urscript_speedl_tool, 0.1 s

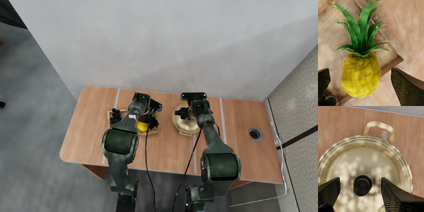R 173 826 433, -1 93 36, 100 0 3, 56. L -54 873 405, 0 100 -1, 84 -1 -54, 85. Camera 931, 2 86 50, 100 -3 0

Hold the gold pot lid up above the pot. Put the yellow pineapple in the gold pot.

speedl(in_tool([-0.012, -0.002, 0.015, 0.00, 0.00, 0.00]), a=5) # right
rq_move(111) # right
speedl(in_tool([-0.002, 0.001, 0.029, 0.00, 0.00, 0.00]), a=5) # left
rq_move(39) # left
